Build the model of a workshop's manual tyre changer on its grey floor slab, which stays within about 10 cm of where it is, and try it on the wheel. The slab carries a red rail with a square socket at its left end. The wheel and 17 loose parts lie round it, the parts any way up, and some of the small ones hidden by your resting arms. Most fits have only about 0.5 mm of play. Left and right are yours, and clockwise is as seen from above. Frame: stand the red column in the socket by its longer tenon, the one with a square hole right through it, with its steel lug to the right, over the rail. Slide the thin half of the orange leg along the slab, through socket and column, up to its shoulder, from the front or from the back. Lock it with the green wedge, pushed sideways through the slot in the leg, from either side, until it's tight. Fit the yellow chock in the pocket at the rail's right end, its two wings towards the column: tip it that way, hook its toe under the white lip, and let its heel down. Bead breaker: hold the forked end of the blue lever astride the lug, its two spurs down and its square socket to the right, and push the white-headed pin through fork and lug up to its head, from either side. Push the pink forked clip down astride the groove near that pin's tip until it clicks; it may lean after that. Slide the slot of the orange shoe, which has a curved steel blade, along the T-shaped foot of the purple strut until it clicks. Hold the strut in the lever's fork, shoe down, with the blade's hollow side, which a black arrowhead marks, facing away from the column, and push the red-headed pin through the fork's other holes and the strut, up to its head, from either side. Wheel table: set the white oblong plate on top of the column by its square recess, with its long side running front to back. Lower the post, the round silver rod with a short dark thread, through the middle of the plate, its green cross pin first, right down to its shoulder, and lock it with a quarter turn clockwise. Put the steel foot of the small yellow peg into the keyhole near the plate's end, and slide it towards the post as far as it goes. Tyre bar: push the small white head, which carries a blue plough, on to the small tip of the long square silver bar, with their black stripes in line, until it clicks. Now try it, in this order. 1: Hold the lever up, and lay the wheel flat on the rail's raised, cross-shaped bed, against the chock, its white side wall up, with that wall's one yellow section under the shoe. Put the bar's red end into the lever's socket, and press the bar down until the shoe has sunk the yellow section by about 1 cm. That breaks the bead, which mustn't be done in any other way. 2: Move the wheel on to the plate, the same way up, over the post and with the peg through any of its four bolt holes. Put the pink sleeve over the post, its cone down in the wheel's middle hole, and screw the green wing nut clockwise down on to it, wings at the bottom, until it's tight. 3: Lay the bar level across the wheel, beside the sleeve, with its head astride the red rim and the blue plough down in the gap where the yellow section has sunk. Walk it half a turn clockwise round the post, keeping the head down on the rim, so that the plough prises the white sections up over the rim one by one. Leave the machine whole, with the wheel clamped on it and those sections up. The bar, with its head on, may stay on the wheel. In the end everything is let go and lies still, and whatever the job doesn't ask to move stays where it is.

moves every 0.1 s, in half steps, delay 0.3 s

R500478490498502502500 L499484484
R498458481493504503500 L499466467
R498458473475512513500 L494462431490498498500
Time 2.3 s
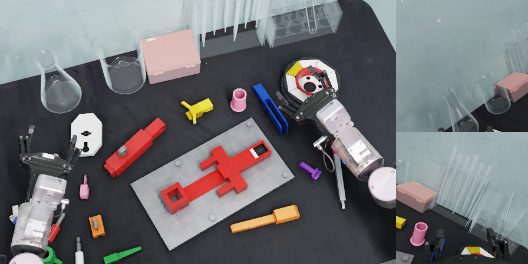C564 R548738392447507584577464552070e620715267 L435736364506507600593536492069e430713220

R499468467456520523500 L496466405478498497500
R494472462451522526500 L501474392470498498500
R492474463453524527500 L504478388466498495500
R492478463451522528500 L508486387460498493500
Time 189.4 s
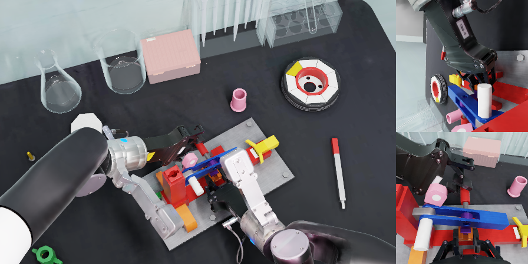C564 R510755350456552573586500552022e615710282 L502746364571557541451582470013e430664277

L506502489
L506502489
L506502489
L504500493
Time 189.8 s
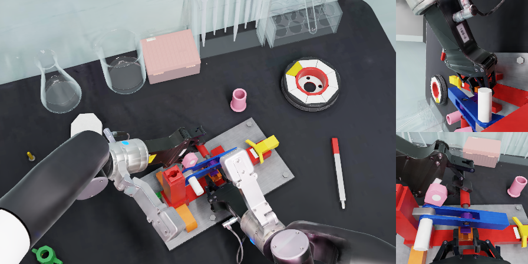C564 R510755350456552573586500552022e615710282 L502746363571557542451582470013e429663276

L503500495
L501500496
L503500495
L503500497
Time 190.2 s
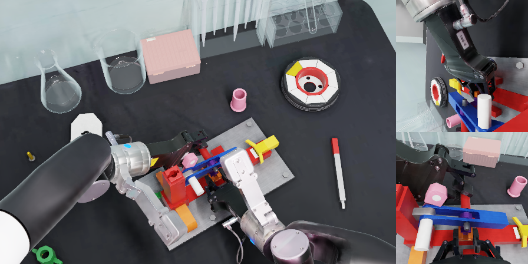C564 R510755350456552573586500552022e615710282 L503746361571557541451582470013e429663276

hold
hold
hold
hold
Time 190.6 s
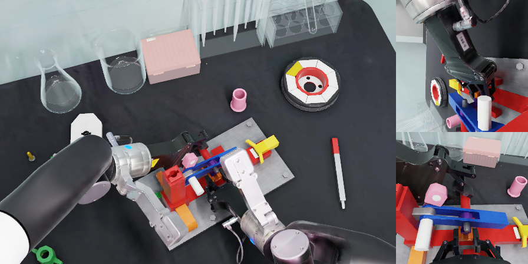C564 R510755350456552573586500552022e615710282 L503746361571557541451582470013e429663276

hold
L500500498500502500514
L500500498500502500508
L500500500500500500505
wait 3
L490494498
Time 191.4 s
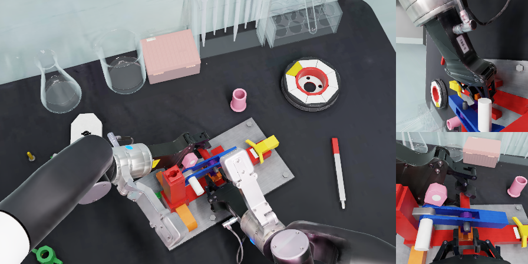C564 R510755350456552573586500552022e615710282 L504746360572557540451582470021e429663276

L484490497
R500500500500500500514 L473482490
R500500500500500500508 L470478485
R500500500500500500506 L478482489
R503496495 L491492496
R507490487
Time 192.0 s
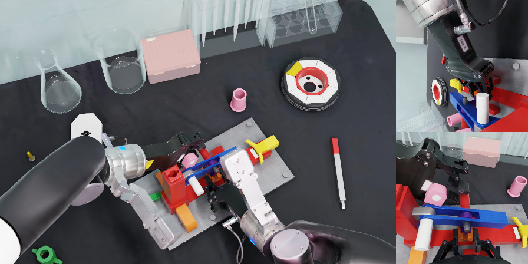C564 R510755350456552573586500552030e615710282 L500743359571557541451582470021e426661274

R510490484
R510494484
R509496486
R507496487
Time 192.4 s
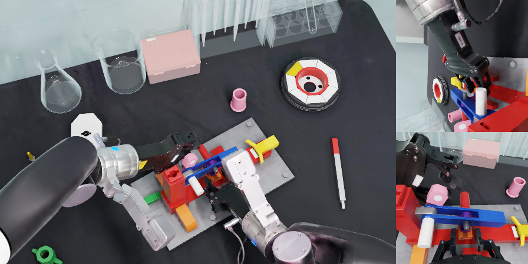C564 R510753349456551574586500552030e616710281 L499742358571557541451582470021e424660272

R507496487
R509496488
R506500491
R503502497
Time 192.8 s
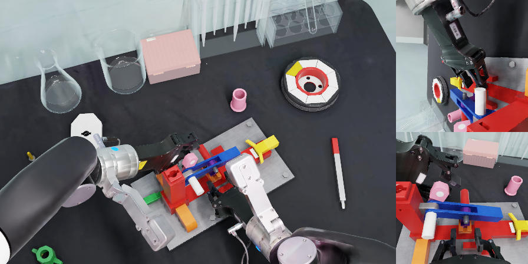C564 R512751346456551574586500552030e618709280 L499742358571557541451582470021e424660272

hold
hold
hold
R516486493495496503500 L475494501501500506500
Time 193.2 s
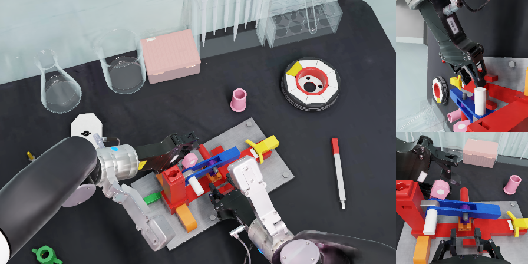C564 R512751345456552573586500552030e621707280 L499742358571557541451582470021e424659272

R531468488493492505500 L449486501501502513500
R557458502483480513500 L415496516509504535540
R571458511471468520500 L396512527512508556540
R591456532473468521500 L393516532513510562537
R587460533473466521500 L394518536515510563518
R583470534469468520500 L396526537513510562507e512492511
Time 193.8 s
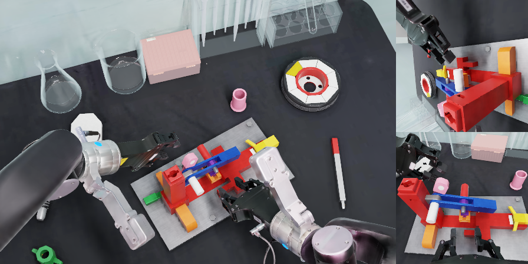C564 R520745343439556556575518564030e632697278 L482743360557572540431568476052e423654271

R576472535469468520500 L400530536513510562500e514506513
R553480530476476517500 L410538538514510560500
R533488526483484513500 L412548536512512560500
R510496510490490508500 L439554528506508540500
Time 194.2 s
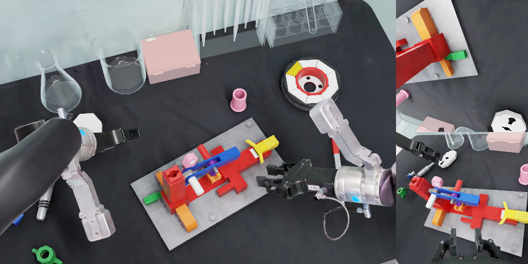C564 R533739345420554526553543573030e643682277 L461748366526586545407535486069e425650273

R504500509 L465556521502502519500e517558514
L487536512503502507500e503546503
L502518500
hold
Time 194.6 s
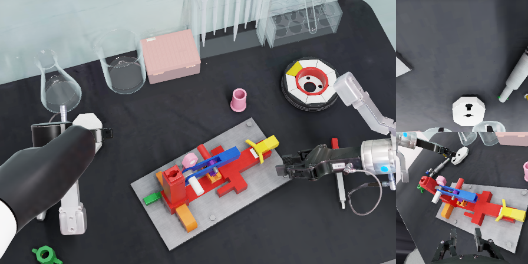C564 R539736348414549511541555573030e642681280 L444758374497586550400499494069e431654277

L503500503
L503500503
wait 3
L499518512
L497536524498498500500
L501536516
L504524509
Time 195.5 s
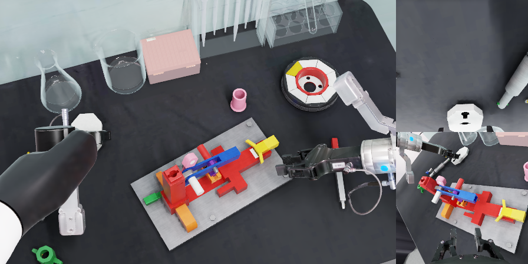C564 R539736348414549511541555573030e642681280 L444761375497586551400500494069e432659278

L503516507
L501516506e508524500
L501510504500502502460e502520498
L504506499500500500460
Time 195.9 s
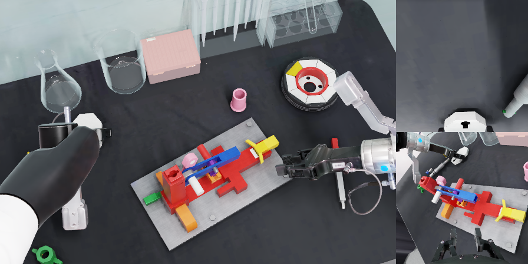C564 R539736348414549511541555573030e642681280 L444766378497586550400500493069e436664280

L500502498500500500460
L500502498500500500460
L500502498498500500460
L500492498
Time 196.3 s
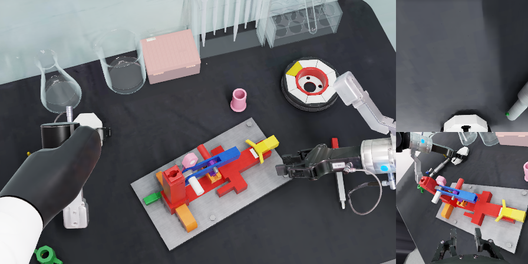C564 R539736348414549511541555573030e642681280 L444767379496586550400499494062e437667280

L500482498
L500448500
L497420503
L498438508
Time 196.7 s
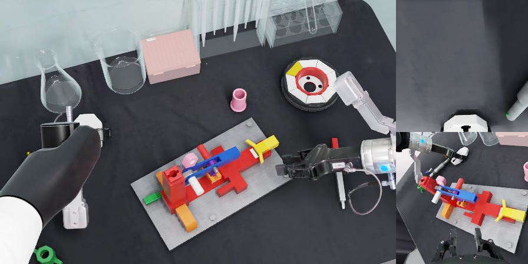C564 R539736348414549511541555573030e642681280 L444766378497587550400500494062e436665280

L499474506
hold
hold
hold
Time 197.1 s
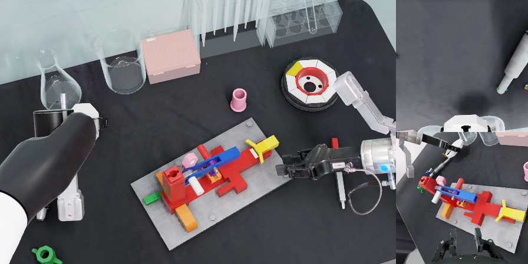C564 R539736348414549511541555573030e642681280 L444756379497587550400500494062e433659279

L510476492502496500490
L522456484502494500490
L547430473505472503490
L559418462507450508490
L586420451507450506490
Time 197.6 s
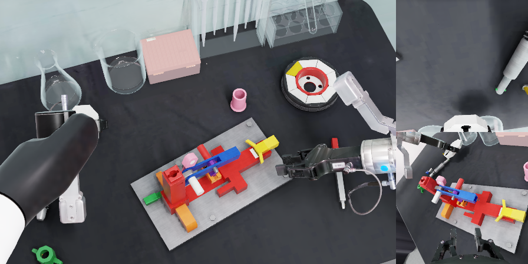C564 R539736348414549511541555573030e642681280 L446753376495587550400499491062e432657278

L587424449507452506490
L591434446505462503490
L593436449505468503490
L592444444502482498490
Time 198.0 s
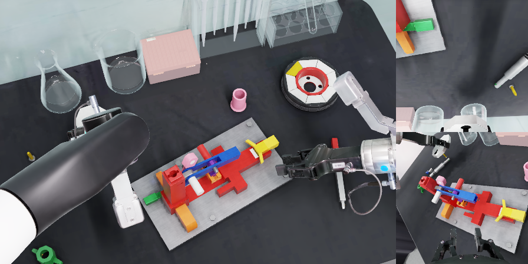C564 R539736348414549511541555573030e642681280 L455739368472584547410494456062e432651278

L596450443501494494490e540444513
L593462440498508491490e530438504
L592468442497522493490
L565502453497518493490
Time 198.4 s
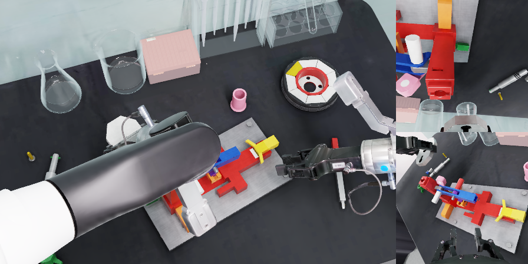C564 R539736348414549511541555573030e642681280 L475727353463584540422496437062e439645282

L546526469497512495490
L522524484498506498490e520484504
L510510494e516478501
L499494506
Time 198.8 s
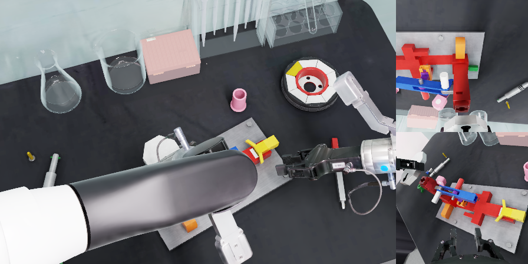C564 R539736348414549511541555573030e642681280 L488725345471586542416498446062e442639282

L502500502
hold
hold
hold
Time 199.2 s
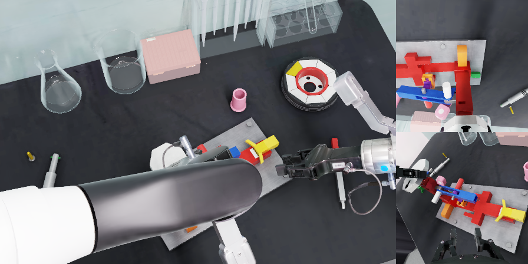C564 R539736348414549511541555573030e642681280 L490727343473586542415499448062e444637283

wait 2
L498502500
L498504500
L498506500e516476499
L500508498e523468499
L497500503
L498502502
Le516480499
L500504500e519476498
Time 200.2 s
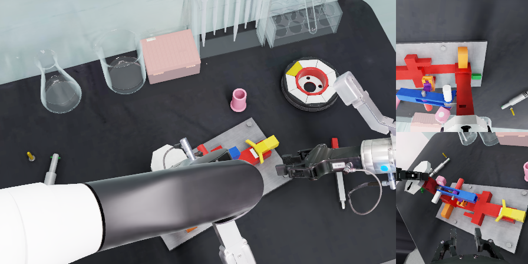C564 R539736348414549511541555573030e642681280 L490728343473586543414499448062e447633283

L498500502
L498502502
L498504500
L500506500e512490501
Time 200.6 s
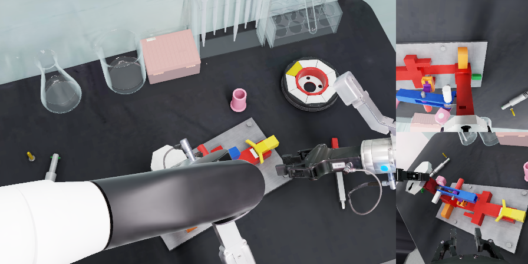C564 R539736348414549511541555573030e642681280 L490729343473586543415499448062e449630283

L500506498e514490501
L500502502
L500502500
L500504500
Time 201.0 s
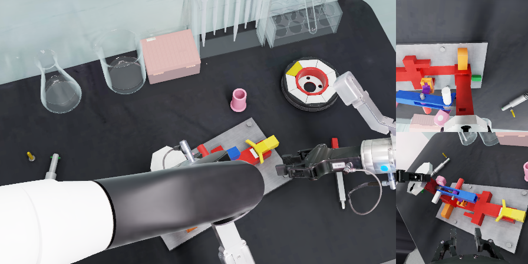C564 R539736348414549511541555573030e642681280 L490730343473586543415499448062e450630283

L500504500
L500504500
hold
hold
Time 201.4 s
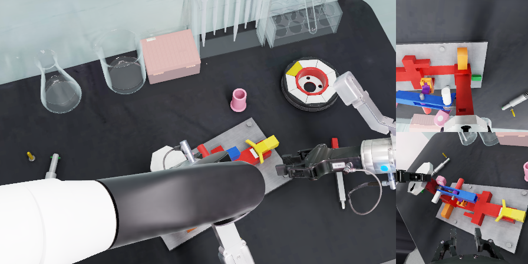C564 R539736348414549511541555573030e642681280 L490730343473586543415499448062e451629283

hold
hold
L500500500
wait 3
L500500500500500500514
L500500500500500500508
L500500500500500500506
hold
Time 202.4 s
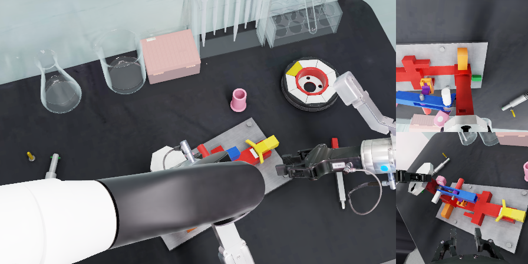C564 R539736348414549511541555573030e642681280 L490731343473586543415499448062e451629283

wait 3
L503492497
L504484493
L511470486
L512460480
